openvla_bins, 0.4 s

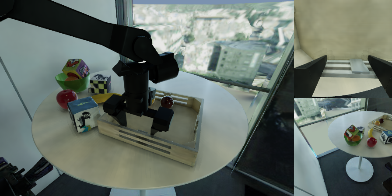R -26 93 404, -1 82 58, 92 23 -31, 86. Camera 322, 2 -87 -49

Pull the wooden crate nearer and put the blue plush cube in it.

118 133 117 128 128 127 255
